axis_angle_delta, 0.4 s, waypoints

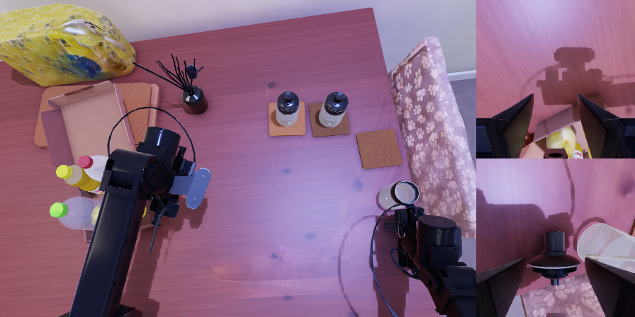R 329 -313 30, 44 -4 -90, 90 12 43, 68. L 405 214 170, 3 0 -100, -95 30 -3, 50. Camera 298 -5 851, 25 12 -96, 1 -99 -12

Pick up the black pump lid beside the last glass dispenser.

right position: -0.1 0.0 -0.1; rotation: -0.41 0.24 0.88 0.3; gripper: 6.3
left position: 0.0 0.0 0.0; rotation: 0.30 -0.89 -0.35 0.1; gripper: 5.0
